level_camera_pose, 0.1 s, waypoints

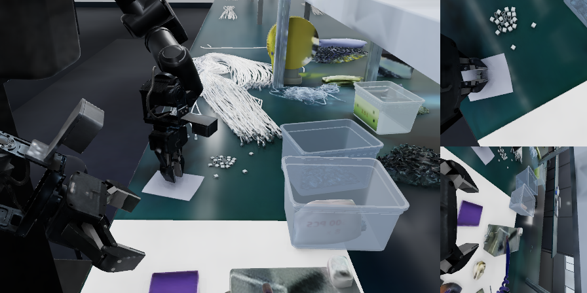R -100 338 386, 78 59 20, 23 2 -97, 107. L -115 482 772, 6 100 -3, -48 1 -88, 24. Camera 507, 0 46 89, 100 0 0
R475585347578559520523502403107 L471620443506600497452501412024

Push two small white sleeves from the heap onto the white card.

L471622442506600497452500412000
